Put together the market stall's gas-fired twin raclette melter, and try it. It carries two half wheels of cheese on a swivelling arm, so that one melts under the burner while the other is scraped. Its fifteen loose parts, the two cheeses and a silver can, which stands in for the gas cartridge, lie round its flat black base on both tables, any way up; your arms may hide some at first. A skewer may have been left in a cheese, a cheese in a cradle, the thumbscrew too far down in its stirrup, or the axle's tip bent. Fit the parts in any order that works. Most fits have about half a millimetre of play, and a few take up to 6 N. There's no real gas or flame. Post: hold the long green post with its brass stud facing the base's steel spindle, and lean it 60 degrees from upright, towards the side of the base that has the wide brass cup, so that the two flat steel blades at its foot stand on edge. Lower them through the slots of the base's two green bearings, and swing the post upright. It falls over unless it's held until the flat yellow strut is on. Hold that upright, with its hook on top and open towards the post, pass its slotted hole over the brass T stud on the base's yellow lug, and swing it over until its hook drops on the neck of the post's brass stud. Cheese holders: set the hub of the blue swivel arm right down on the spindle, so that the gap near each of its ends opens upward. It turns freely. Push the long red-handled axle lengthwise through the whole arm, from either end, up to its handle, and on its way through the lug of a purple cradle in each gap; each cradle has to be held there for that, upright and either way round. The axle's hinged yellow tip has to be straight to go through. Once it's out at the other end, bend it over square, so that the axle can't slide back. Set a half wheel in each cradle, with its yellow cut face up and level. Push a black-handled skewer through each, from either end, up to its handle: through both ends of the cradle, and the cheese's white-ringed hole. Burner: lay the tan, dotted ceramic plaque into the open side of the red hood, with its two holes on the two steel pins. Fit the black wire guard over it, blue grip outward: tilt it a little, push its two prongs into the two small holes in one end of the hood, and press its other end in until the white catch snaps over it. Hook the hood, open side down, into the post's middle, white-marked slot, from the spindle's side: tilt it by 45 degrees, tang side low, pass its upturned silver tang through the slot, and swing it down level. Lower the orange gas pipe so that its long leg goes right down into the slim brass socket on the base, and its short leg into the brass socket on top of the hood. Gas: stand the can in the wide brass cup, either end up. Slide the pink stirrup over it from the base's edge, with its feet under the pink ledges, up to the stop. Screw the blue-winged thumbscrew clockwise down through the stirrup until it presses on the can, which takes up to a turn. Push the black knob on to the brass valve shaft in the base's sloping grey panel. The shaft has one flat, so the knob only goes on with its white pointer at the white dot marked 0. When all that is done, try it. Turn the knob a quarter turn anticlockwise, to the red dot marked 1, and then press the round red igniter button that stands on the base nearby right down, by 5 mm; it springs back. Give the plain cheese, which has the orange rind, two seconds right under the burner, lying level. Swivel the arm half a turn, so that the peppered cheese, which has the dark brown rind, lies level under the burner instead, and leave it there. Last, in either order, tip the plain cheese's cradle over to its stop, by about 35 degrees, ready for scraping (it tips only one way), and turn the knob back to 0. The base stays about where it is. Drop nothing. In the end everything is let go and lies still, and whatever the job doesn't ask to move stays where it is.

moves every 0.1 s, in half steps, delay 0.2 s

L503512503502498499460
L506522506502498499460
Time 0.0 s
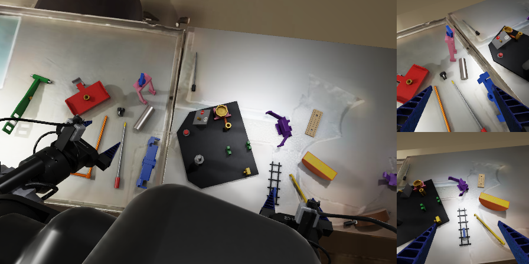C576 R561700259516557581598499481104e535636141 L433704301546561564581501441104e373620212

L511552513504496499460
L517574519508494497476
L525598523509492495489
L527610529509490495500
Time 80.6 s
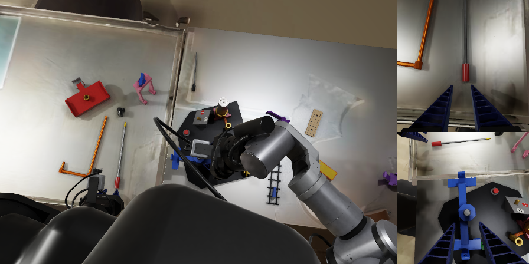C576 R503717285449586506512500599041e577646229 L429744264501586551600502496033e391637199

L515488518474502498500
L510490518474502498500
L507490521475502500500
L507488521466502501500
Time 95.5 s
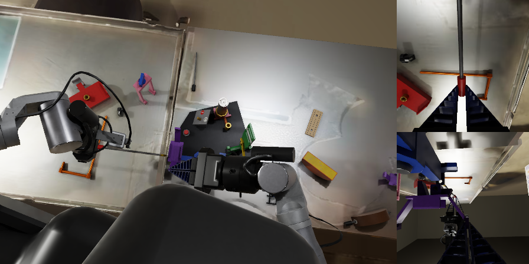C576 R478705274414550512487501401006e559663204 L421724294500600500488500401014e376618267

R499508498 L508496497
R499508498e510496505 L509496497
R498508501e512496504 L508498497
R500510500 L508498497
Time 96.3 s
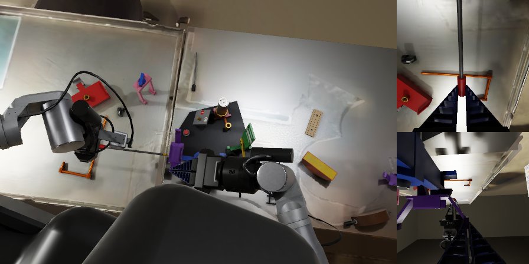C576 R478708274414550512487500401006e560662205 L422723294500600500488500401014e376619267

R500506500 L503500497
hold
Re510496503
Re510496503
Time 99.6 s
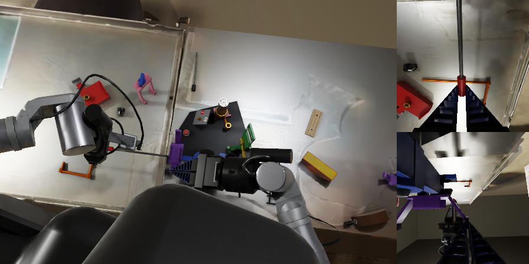C576 R478709274414550512487500401006e561662206 L428723293499600500488500401014e379624268

L507500502
L507498502
L507498502
L509500501
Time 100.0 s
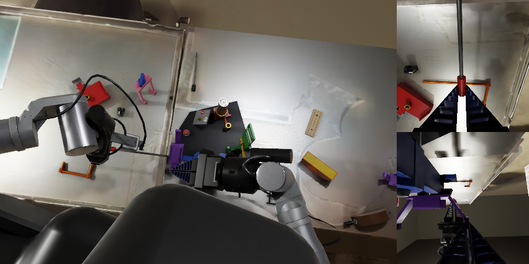C576 R478709274414550512487501401006e561662206 L430723292499600500488500401014e380625269

L507500502
L507498502
L507498502
L509500501
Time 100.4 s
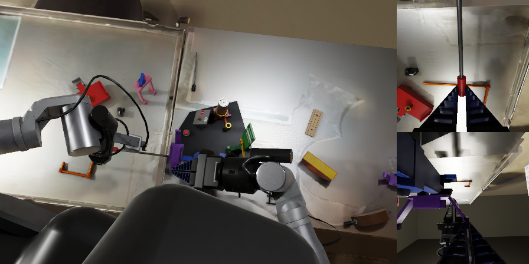C576 R478709274414550512487501401006e561662206 L432723292499600500488500401014e381627269

L509500501
L509498501
L507498502
L509498501
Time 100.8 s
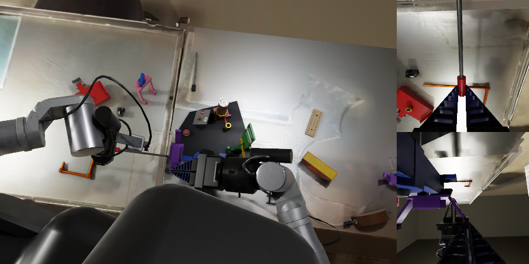C576 R478709274414550512487501401006e561662206 L433723292499600500488500401014e381628269

L509498501
L507500502
hold
hold
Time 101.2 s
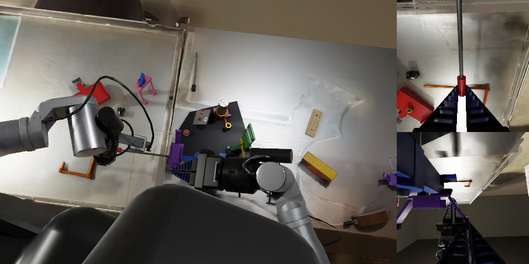C576 R478709274414550512487501401006e561662206 L435723292499600500488500401014e382629270

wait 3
L509498501
L519500500
L531500498
L533500497
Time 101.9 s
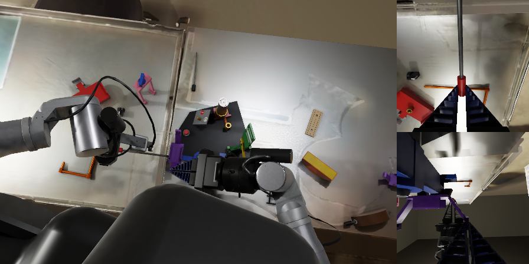C576 R478709274414550512487500401006e561662206 L436723292499600500488500401014e383630270

L535500496
L535500496
L535500496
L533502497
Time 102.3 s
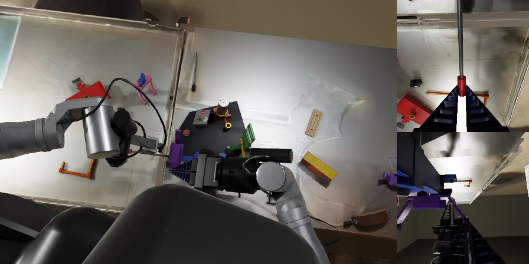C576 R478709274414550512487500401006e561662206 L444723291499600500488500401014e388635272

L533502497
L533502497
L533502497
L533502497
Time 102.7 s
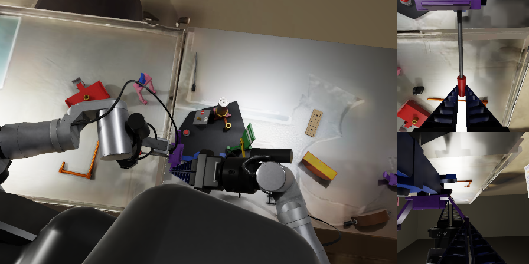C576 R478709274414550512487500401006e561662206 L450723290499600500488500401014e392639273

L527502497
L519502500
L509502501
hold
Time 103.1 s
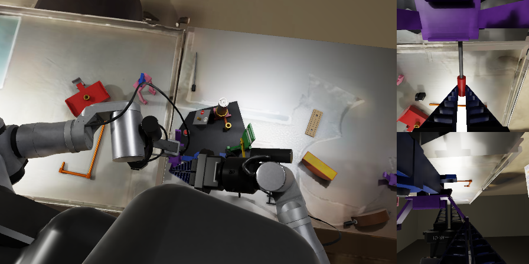C576 R478709274414550512487500401006e561662206 L457723289499600500488500401014e398643275

hold
hold
R500500500500500500516
R500500500500500500516
R500500500500500500512
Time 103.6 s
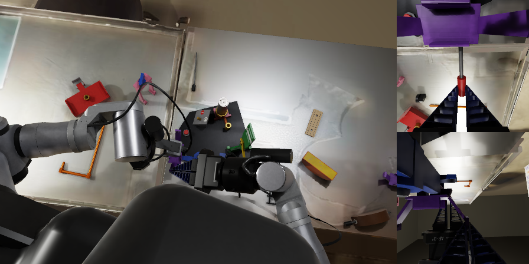C576 R478709274414550512487501401007e561662206 L458723289499600500488500401014e399643275

hold
hold
hold
hold
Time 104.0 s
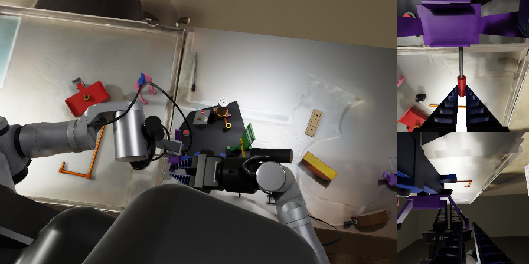C576 R478709274414550512487501401021e561662206 L458723289499600500488500401014e399643275

R510494499
R522486497
R542474494
R559466492
R573486502498514494500
R580506511494526489500
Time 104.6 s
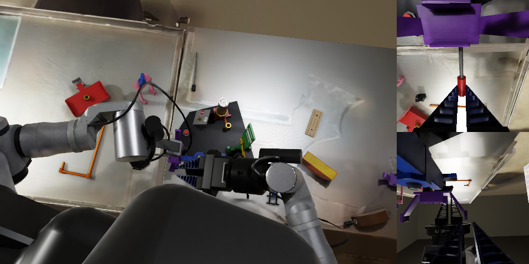C576 R485706273414550512487500401021e565660203 L458723289499600500488500401014e399643275

R599518510492534488500
R617520515491540486500
R627524511489544487500
R626520509488544489500
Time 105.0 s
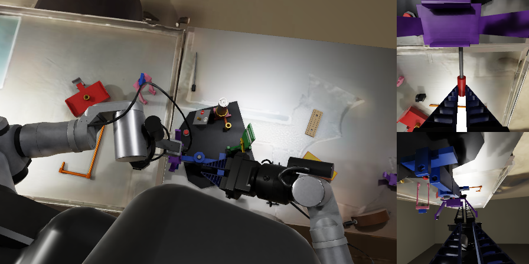C576 R504708276422557526466497406021e572657194 L458723289499600500488500401014e399643275

R629522506486544490500
R629520506487542492500
R628520504485542493500
R630520504482542491500
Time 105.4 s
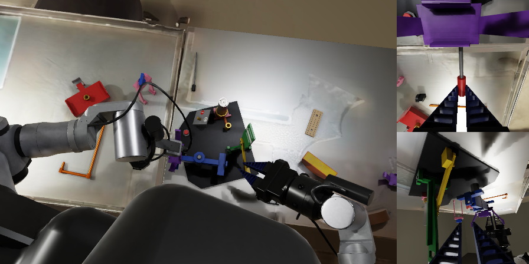C576 R532713278439567543437492422021e577652183 L458723289499600500488500401014e399643275

R631518499482540489500
R633516499482540489500e510488492
R630516497480540490500e510490499
R630514497480540490500
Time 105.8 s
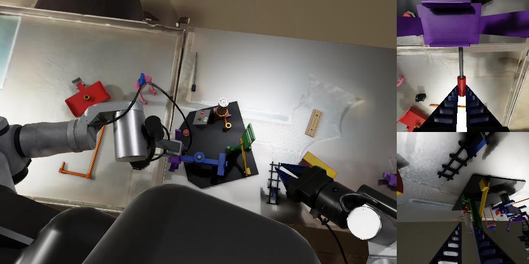C576 R560717279458576549416488447021e581648178 L458723289499600500488500401014e399643275

R632510497480538486500
R632508495478538484500
R629506494479536482500
R631506493479536482500
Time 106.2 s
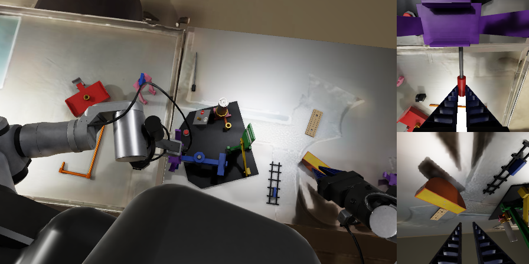C576 R588720277480587545403490476021e585645180 L458723289499600500488500401014e399643275

R628506490480536479500
R626504490481536477500
R607504491482530479500
R597500492487524479500
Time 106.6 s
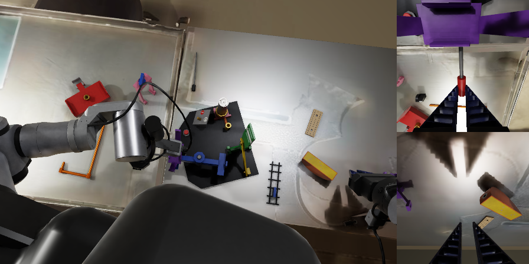C576 R613722276502594535400502502021e589642186 L458723289499600500488500401014e399643275

R576500493490520484500e498506532
R560502490491516486500e497506528
R537500496495512491500
R521500499498506494500
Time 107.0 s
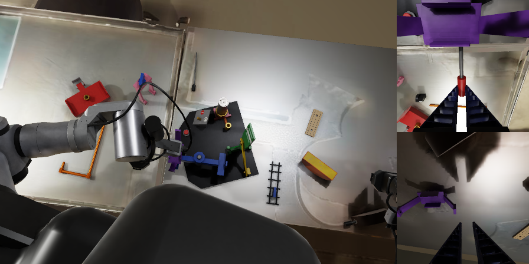C576 R636723273524595522404520521021e591642194 L458723289499600500488500401014e399643275

R508502499
hold
hold
hold
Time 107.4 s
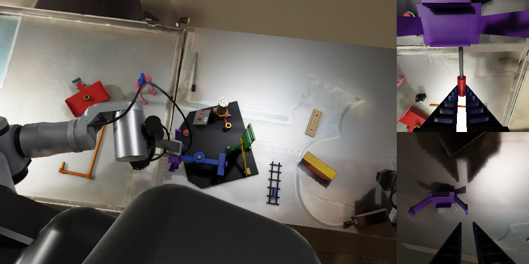C576 R640722273529594519406524525021e591642197 L458723289499600500488500401014e399643275

R501510502
R504520505
R506526506498500501500
R508530506
R508530506
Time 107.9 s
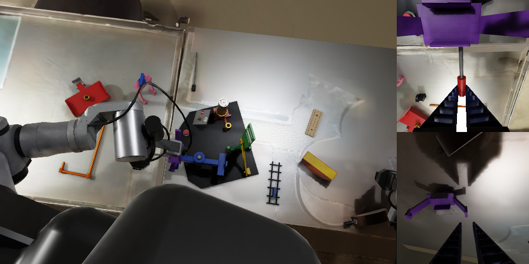C576 R641725273528594519406523525021e590643198 L458723289499600500488500401014e399643275

R508530504
R506522504
R505516502
R503508503
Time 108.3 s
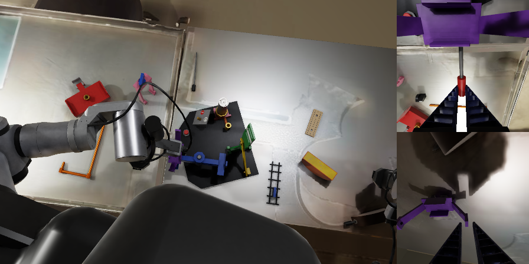C576 R643731274528594519406523525021e589644203 L458723289499600500488500401014e399643275

hold
hold
hold
hold
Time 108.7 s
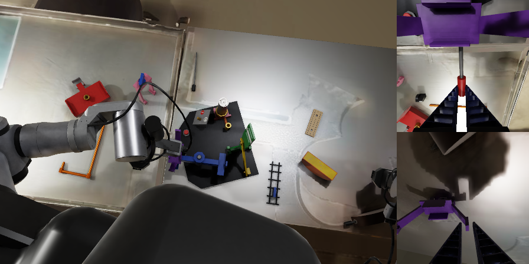C576 R643733275528594518406523525021e589644204 L458723289499600500488500401014e399643275

R498500501498500501479
R500500500498500501479
R500500500500500500492
R499502498500500500494
R499502496500500500494
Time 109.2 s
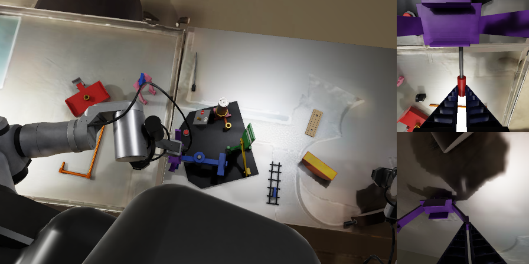C576 R643733275528594518406523525006e589644205 L458723289499600500488500401014e399643275

R499502496500500500494
hold
hold
hold
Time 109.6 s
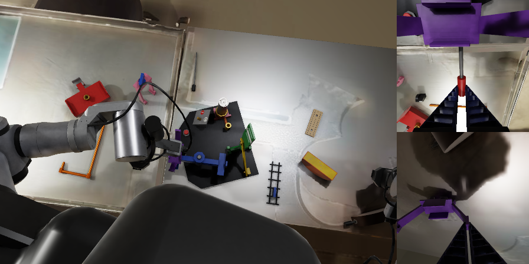C576 R643733275528594518406524524006e589644205 L458723289499600500488500401014e399643275

hold
R499488498
R499474498
R495462516502498499494
R488458534504494499494
R468460562508486499494
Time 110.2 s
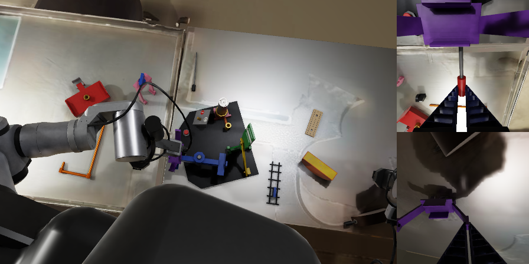C576 R642730274528594517406523524006e589643203 L458723289499600500488500401014e399643275

R455462583513480500494
R437462598513474500494
R430458604513472500494
R422454605513472500494
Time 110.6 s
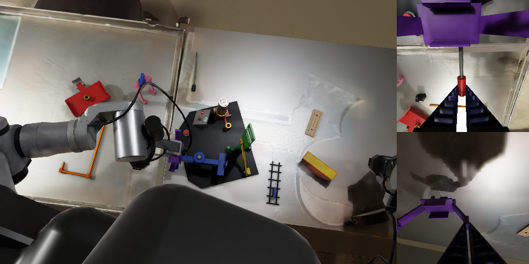C576 R636724285526594524404522518006e590643205 L458723289499600500488500401014e399643275

R418452598513472500494e481512536
R409452591513470500495e478514533
R409450586515472499495
R405450579512470498495
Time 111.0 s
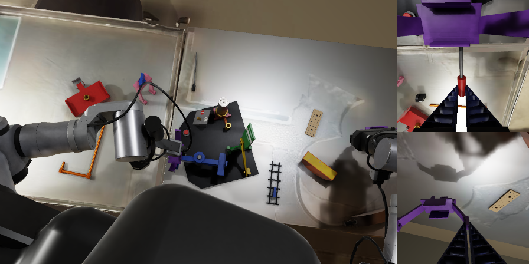C576 R617715307518591538402521497006e586644213 L458723289499600500488500401014e399643275

R396452572510468499495
R389452566511468501495
R387454558511468501495
R383454547508466499495
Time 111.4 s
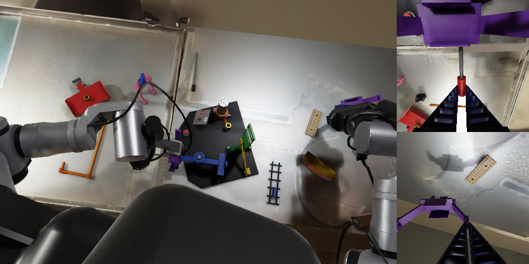C576 R596705322509587548405522478006e583645219 L458723289499600500488500401014e399643275

R380456537508464499495
R378458525506464500495e471512525
R376462515506464500495e468514524
R375462505506464500495
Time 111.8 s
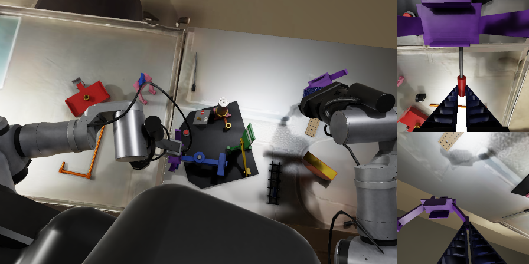C576 R571697330495585553413523456006e580646224 L458723289499600500488500401014e399643275

R374470491501462497495
R374476473499462498495
R377480462499460498495
R386490444497460497495
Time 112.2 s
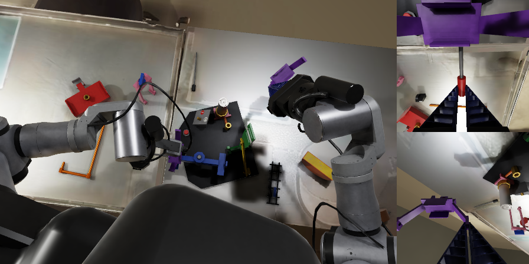C576 R548692330483584551426523437006e575648228 L458723289499600500488500401014e399643275

R394496431494460496495
R411506412491460493495e479516495
R425512399489462491495e482518489
R446516387485466493495
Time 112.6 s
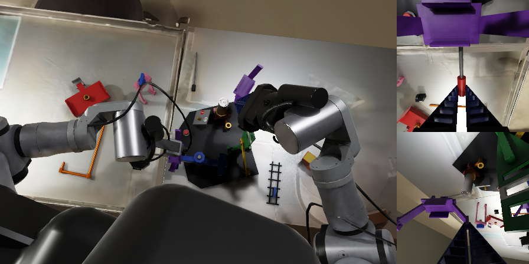C576 R522691315470587539451521416006e572649229 L458723289499600500488500401014e399643275

R463518381482468491495
R488520386481472488495
R500518390481476488495
R512516407484484491495e539480484
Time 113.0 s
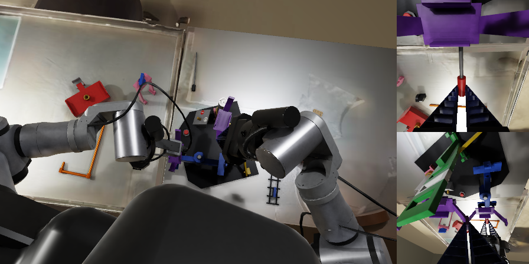C576 R512695294468592522472513405006e571652226 L458723289499600500488500401014e399643275

R516512423487488492495e547474488
R515522452493492492495
R506534475497496497495
R502532489e515490495
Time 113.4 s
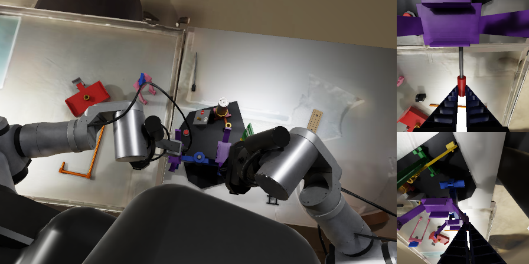C576 R514699272474596505485501401006e578649222 L458723289499600500488500401014e399643275

R502524499e516484505
R503512503
R503504501
R501500504
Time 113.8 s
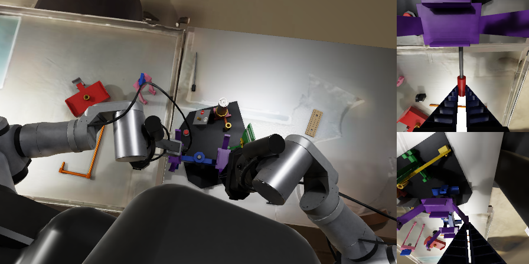C576 R514705269474597503486500401006e580648220 L458723289499600500488500401014e399643275

hold
hold
hold
R501498504
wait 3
R501504502504498499495
R501508502506496498495
R499508498
R499508498
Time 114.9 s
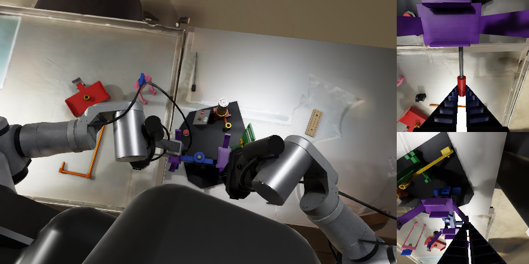C576 R515706270475597505487502401006e580647220 L458723289499600500488500401014e399643275

R500510500e509492501
R501512497e509492501
R502512499
R500512500
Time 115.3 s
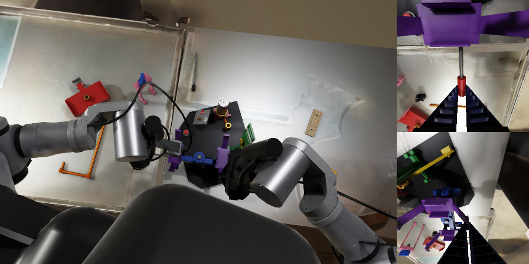C576 R514707270475597506488503401006e581647219 L458723289499600500488500401014e399643275

R499510498
R499508498
R499508498
R499506498
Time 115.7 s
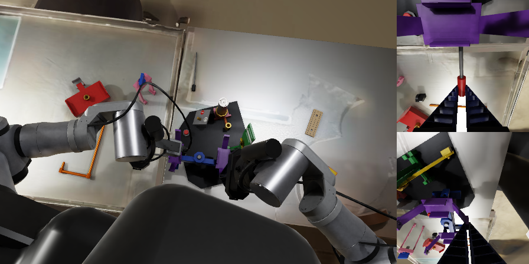C576 R515709270475597506488503401006e581647219 L458723289499600500488500401014e399643275

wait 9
L502500499
hold
L504500499
L506500498
L508500497
L510500499e506494513
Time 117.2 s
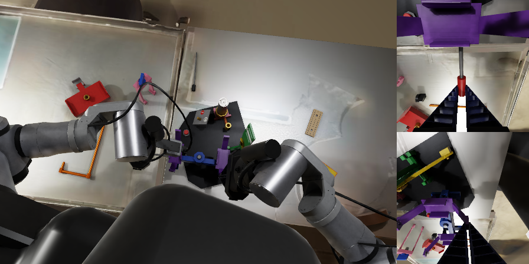C576 R515710270475597506488503401006e581647219 L458723289499600500488500401014e400643276

L508500499e507492514
L506500500
L506500498
L508500499
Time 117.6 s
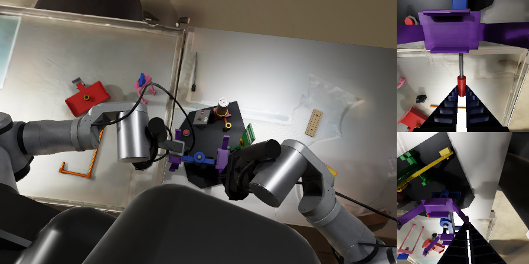C576 R515710270475597506488503401006e581647219 L460723289499600500488500401014e401643277

L506500500
L506500498
L508500497
L510500499e509494514
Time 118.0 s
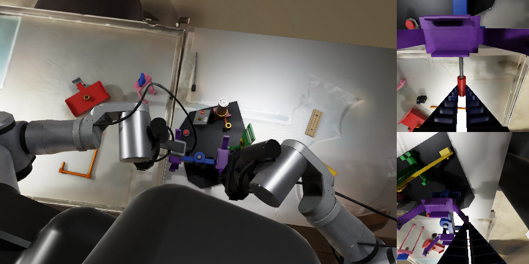C576 R515710270475597506488503401006e581647219 L461723289499600500488500401014e402643278

L512502498e510492516
L506500500
L506500500
L508500499
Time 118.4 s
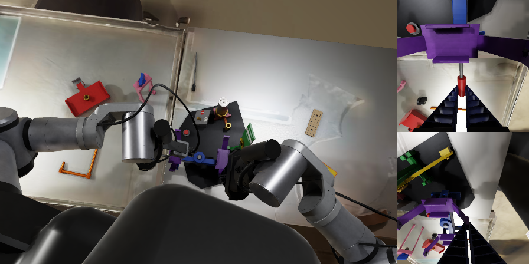C576 R515710270475597506488503401006e581647219 L463723289499600500488500401014e403642279

L510500499
L510500499
L508502499
L506502500
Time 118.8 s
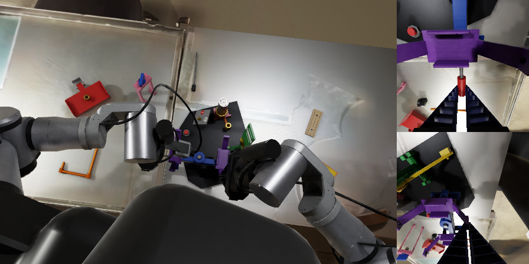C576 R515710270475597506488503401006e581647219 L464723288499600500488500401014e405643280

L508500499e506492513
L506500500e505490515
L504500501
L508500499
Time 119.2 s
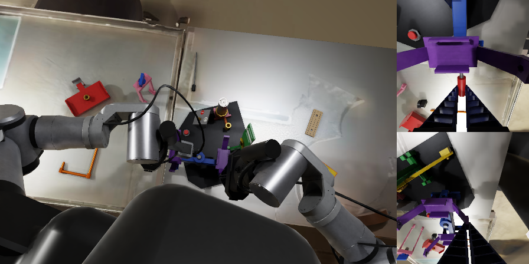C576 R515710270475597506488503401006e581647219 L466723288499600500488500401014e406643281

L510500499
L508500499
L508500499
L510500499
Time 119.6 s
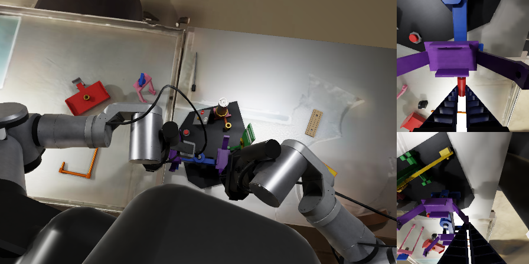C576 R515710270475597506488503401006e581647219 L467723288499600500488500401014e407642282

L510500499
L508500499e508492512
L508500499e509490514
L507500502
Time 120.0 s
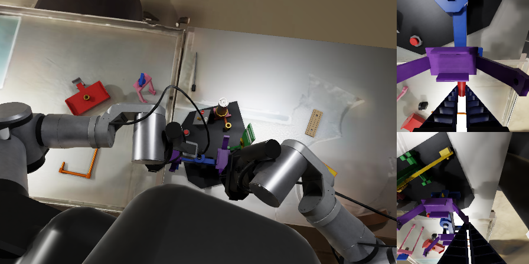C576 R515710270475597506488503401006e581647219 L469723288499600500488500401014e409643283

L508502499
L510502499
L508500499
L508500499
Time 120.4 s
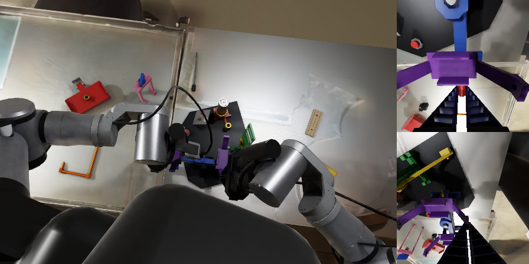C576 R515710270475597506488503401006e581647219 L470723288499600500488500401014e410642284

L508500499
L506500500
L506500500e508492510
L508500499e508492512
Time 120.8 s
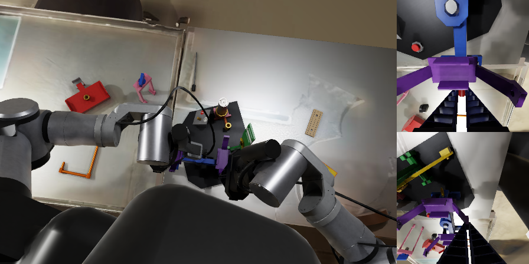C576 R515710270475597506488503401006e581647219 L472723287499600500488500401014e412642284

L506500500
L508500499
L508500499
L508500499
